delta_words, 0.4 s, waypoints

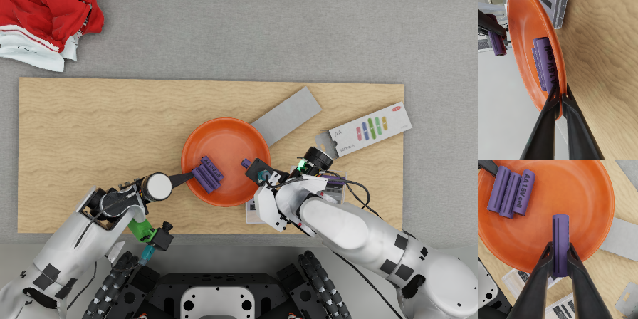R 61 728 -18, -49 79 37, 59 -2 81, 13. L -56 757 -33, 79 55 28, -51 83 -21, 4. Camera 830, 4 100 0, 100 -4 0

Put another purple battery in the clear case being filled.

R right 92 down 23 near 24 tipaway 3 ccw 18 tipleft 1 close 13 L right 0 tipaway 0 close 4
